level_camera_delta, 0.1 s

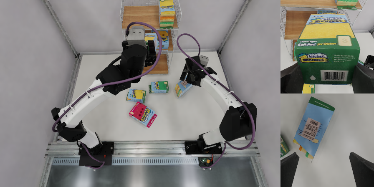R 277 765 511, 27 76 60, 91 0 -42, 86. L 0 478 475, 20 15 97, 97 -17 -18, 67. Camera 939, -3 87 49, 100 4 0

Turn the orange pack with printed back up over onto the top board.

R512506510489510513501 L509496527519484509460
